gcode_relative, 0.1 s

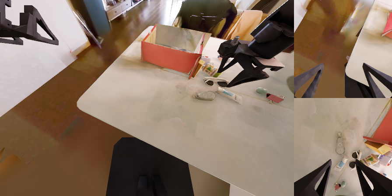R 423 -242 110, 0 13 -99, 100 5 1, 62. L 477 333 195, 51 0 -86, 1 -100 0, 99. Base. Camera 217 26 328, 50 -1 -87, 0 -100 1

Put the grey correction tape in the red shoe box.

T1 G91 G1 X1.0 Y0.2 Z-2.3 A-1.0 B-0.5 C0.1 S65.3
